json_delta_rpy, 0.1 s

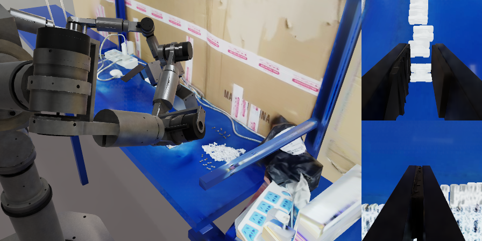R 491 -92 23, 32 0 -95, 0 -100 0, 0. L 564 82 21, 2 -65 -76, -100 -2 -1, 19. Camera -76 -838 647, 49 68 -55, 81 -58 0

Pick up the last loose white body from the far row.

{"right": {"position": {"x": 2.8, "y": 0.0, "z": 0.3}}, "left": {"position": {"x": 0.2, "y": 0.2, "z": -0.4}, "grip": 0.19}}
